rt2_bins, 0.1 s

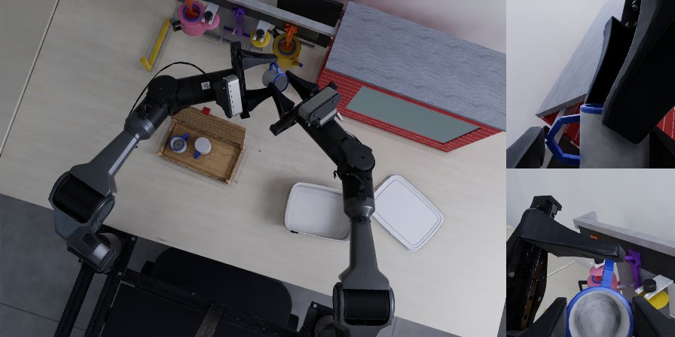R 467 10 331, 50 86 -12, 83 -52 -21, 40. L 479 35 323, 55 -83 -10, -64 -34 -69, 65. Camera 180 -35 1232, 12 4 -99, 34 -94 0

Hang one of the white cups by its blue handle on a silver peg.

0 128 128 128 128 128 128 180 128 128 128 128 128 127 124
